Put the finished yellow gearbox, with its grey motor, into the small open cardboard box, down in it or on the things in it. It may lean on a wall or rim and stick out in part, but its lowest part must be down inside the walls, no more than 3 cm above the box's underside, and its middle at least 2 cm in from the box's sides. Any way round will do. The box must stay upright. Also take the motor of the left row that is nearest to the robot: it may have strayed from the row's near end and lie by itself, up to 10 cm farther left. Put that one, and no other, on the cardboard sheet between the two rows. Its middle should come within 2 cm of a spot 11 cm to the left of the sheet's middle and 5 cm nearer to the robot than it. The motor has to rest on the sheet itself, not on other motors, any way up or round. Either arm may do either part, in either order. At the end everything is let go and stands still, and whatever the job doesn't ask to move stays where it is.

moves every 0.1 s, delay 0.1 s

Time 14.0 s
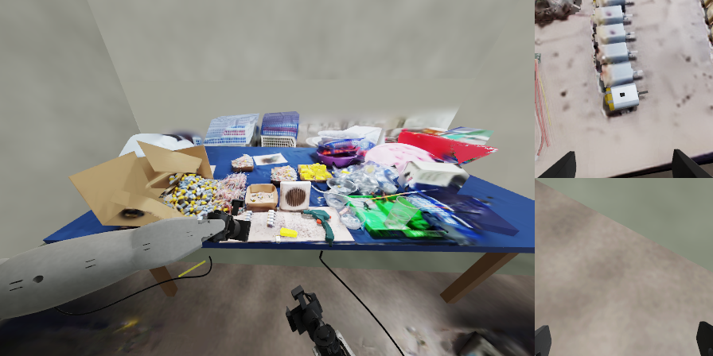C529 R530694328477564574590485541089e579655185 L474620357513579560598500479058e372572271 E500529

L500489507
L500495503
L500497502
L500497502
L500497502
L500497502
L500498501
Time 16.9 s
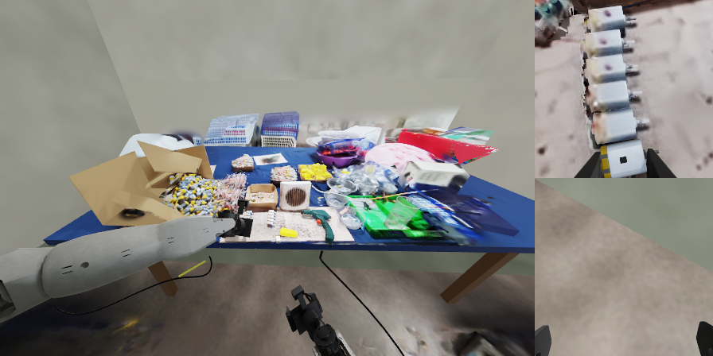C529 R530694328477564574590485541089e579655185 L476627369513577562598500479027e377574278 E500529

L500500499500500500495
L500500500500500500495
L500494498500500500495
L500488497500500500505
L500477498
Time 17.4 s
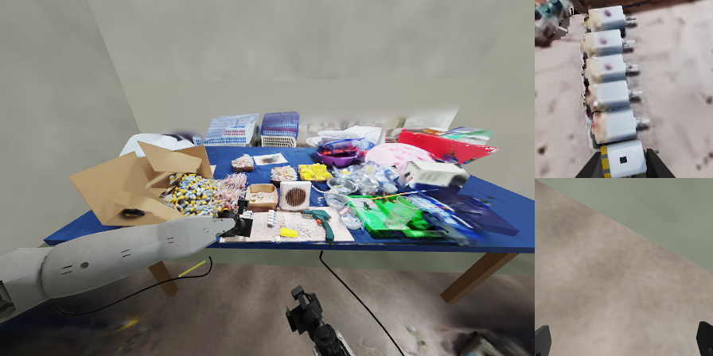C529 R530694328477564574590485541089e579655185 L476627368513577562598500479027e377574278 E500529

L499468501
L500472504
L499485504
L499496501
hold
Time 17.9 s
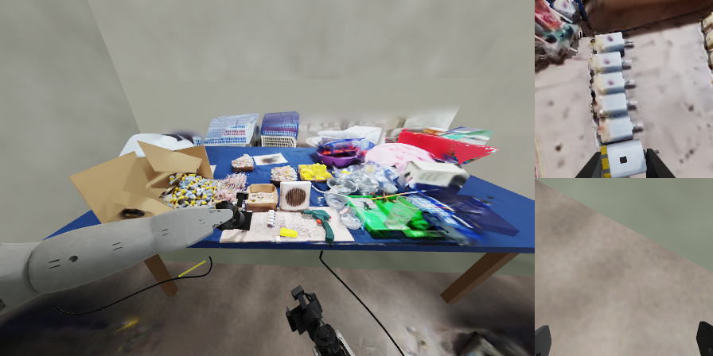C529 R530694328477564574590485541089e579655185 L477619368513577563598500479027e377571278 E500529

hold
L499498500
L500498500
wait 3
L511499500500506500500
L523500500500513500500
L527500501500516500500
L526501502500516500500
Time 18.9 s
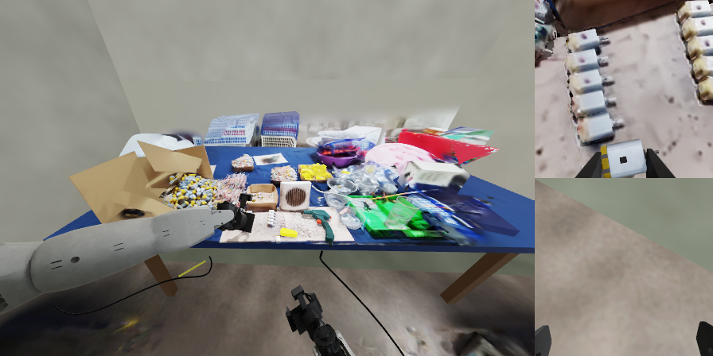C529 R530694328477564574590485541089e579655185 L482619367520577560595500468027e377571279 E500529

L520506503501514500500
L515512503501512501500
L509516501500507501500
L505516501500504500500
L503513500
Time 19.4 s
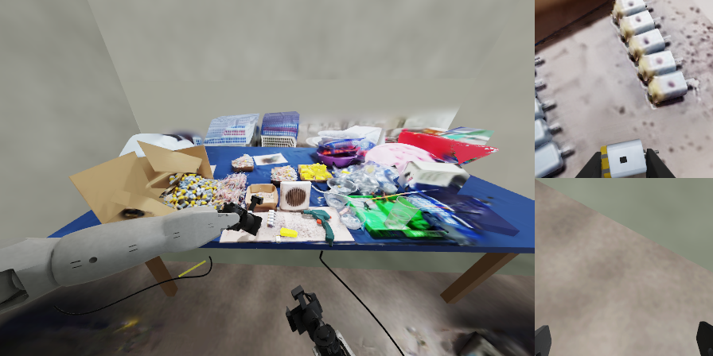C529 R530694328477564574590485541089e579655185 L490623367532577555586501449027e380572282 E500529

L500510501499501500500
L501506501e501508499
L501503502e501508499
L501504500500500500524
L500503500500500500524
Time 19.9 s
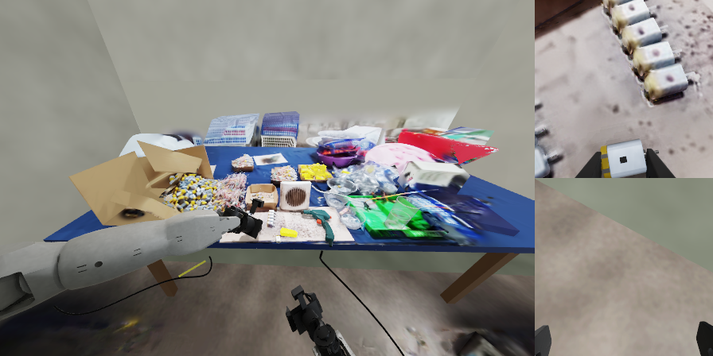C529 R530694328477564574590485541089e579655185 L491627367533577554585500448031e380575281 E500529

L500501501500500500514
hold
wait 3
L500482494500502500509
L500465488500504500509
L505466491500510501505
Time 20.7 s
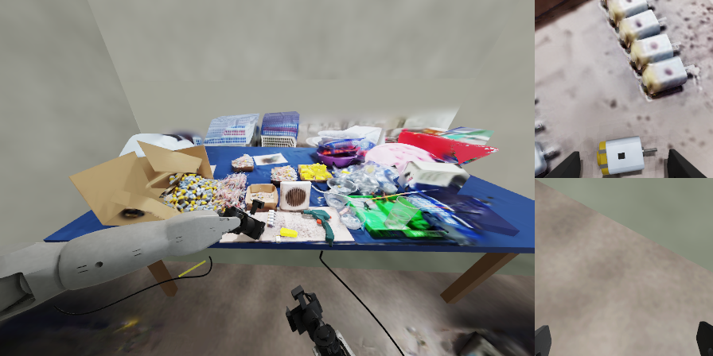C529 R530694328477564574590485541089e579655185 L491626365533579552584500446055e380574281 E500529

L506477499501516502500
L508492502500518503500
L511497500499518503500
L514497501499518503500
L515493502500518502500e509483514
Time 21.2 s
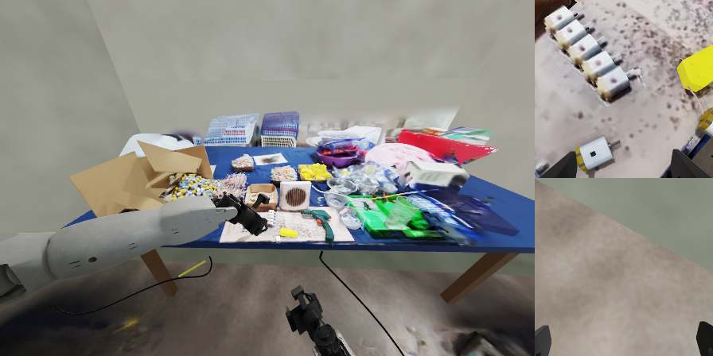C529 R530694328477564574590485541089e579655185 L495618363545580539564501423057e380569283 E500529

L515493503500518502500e511482515
L515491504500518503500
L516491505500518502500
L517491503500518502500
L516494503500518503500
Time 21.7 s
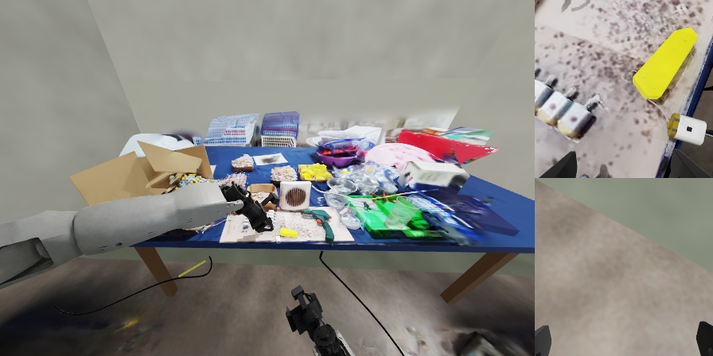C529 R530694328477564574590485541089e579655185 L503618362552583520535501406057e385562290 E500529

L517493503500518502500e518497517
L511492504501511501500e511506510
L510497501500509500500
L508505497498511502500
L507501502499510502500
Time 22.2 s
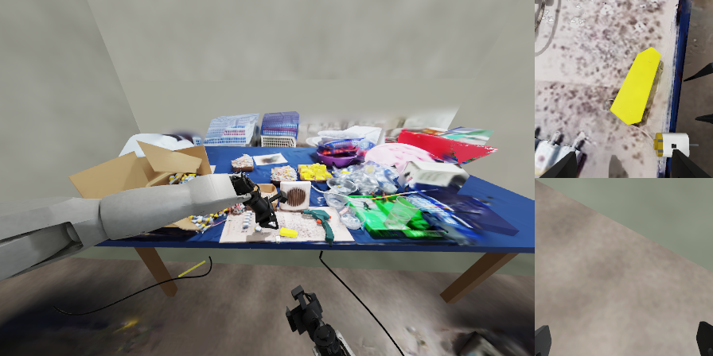C529 R530694328477564574590485541089e579655185 L509616362553585506510501401057e392560296 E500529

L509493503501506501500e509508507
L508491502501506500500e507511505
L507501498498508500500
L504509497497509502500
L507501501500509502500
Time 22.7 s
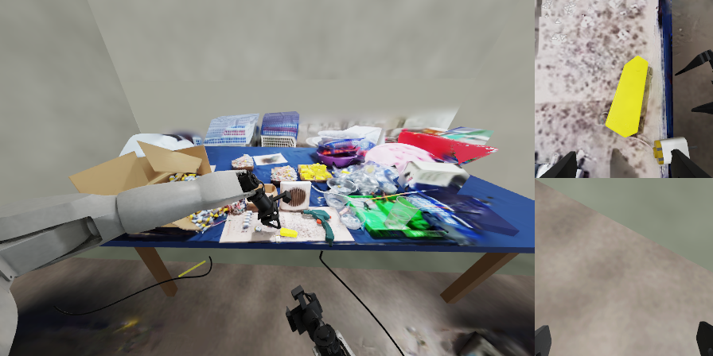C529 R530694328477564574590485541089e579655185 L512616363551586498496500400057e396561300 E500529

L508495501501506501500e509508505
L505493502e504510502
hold
L497507497
L498502499
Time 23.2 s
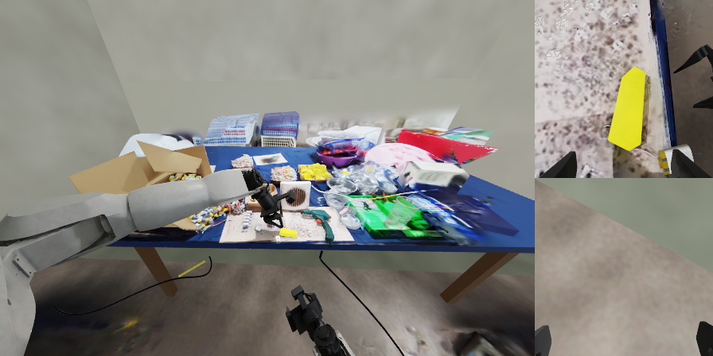C529 R530694328477564574590485541089e579655185 L515615363550587495488501401057e400563302 E500529

L499497501
L500497501
hold
hold
hold
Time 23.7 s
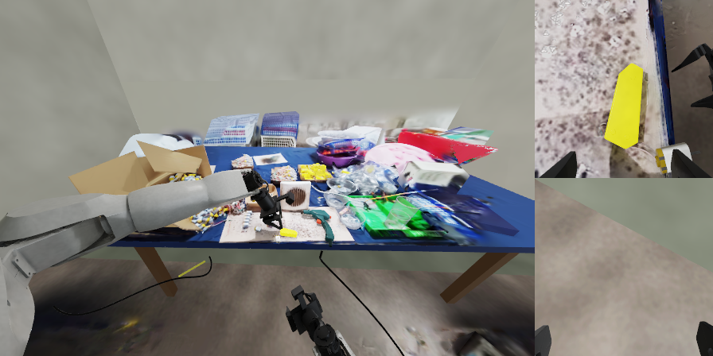C529 R530694328477564574590485541089e579655185 L514615363550587495489500401057e400564302 E500529

L508511498500501499500
L516521497
L517526496
L517526494e512523504
L513519497e509521502
L509517498
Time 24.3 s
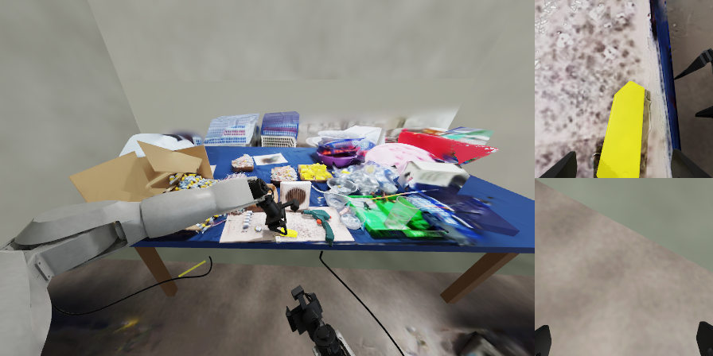C529 R530694328477564574590485541089e579655185 L520623362551586494488501401057e403569303 E500529

L505512498
L504507500
L503504501500500500494
L502503500500500500494
L501502500500500500488
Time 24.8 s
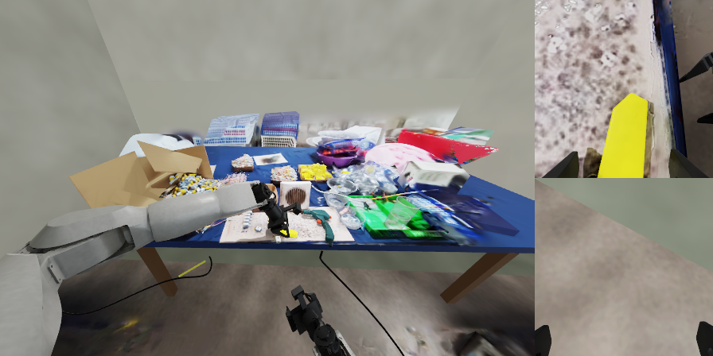C529 R530694328477564574590485541089e579655185 L522627362551586494488500401053e405573304 E500529

L501502500500500500488
L501502500500500500488
L501502499500500500488
L500501500500500500488
L500501499500500500488
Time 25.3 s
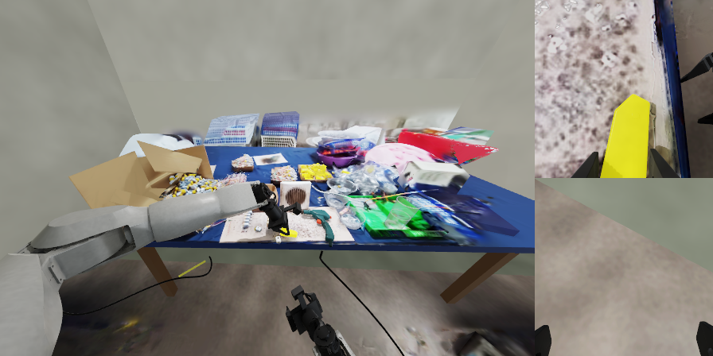C529 R530694328477564574590485541089e579655185 L522627362551586494488500401029e405573304 E500529

L500501499500500500488
L500500500500500500494
L500500500500500500494
L500494500500500500494
L500488500500500500504
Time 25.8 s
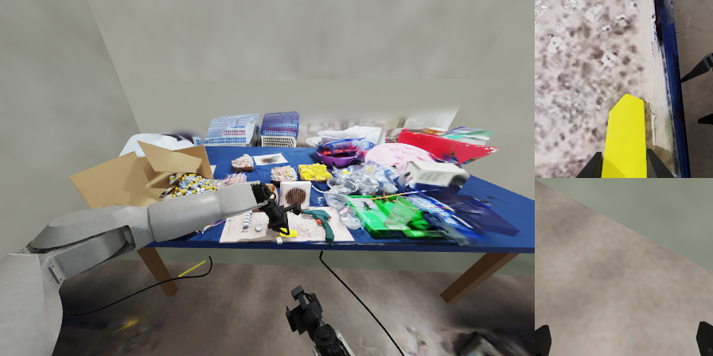C529 R530694328477564574590485541089e579655185 L522627362551586494488500401026e405572304 E500529

L500466500
L500446501
L502454502
L500475505
L498497501
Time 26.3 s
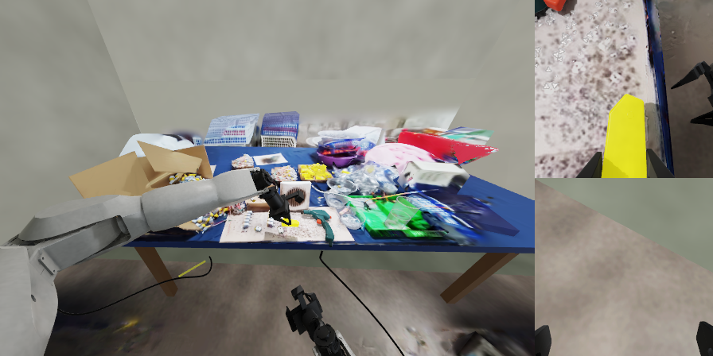C529 R530694328477564574590485541089e579655185 L523613362551586495488501401026e405567305 E500529

L498504498
L500498499
L501495501
L501495501
L501497500
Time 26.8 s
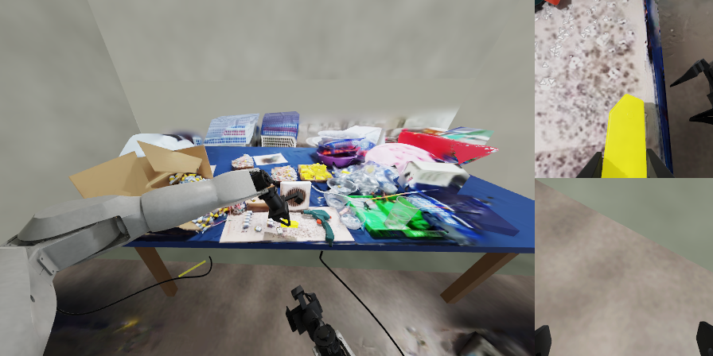C529 R530694328477564574590485541089e579655185 L522614362550586494488500401026e404567305 E500529

hold
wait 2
L489497509500492500500
L477496518500484500500
L469497524501480500500
L467503522500480501500
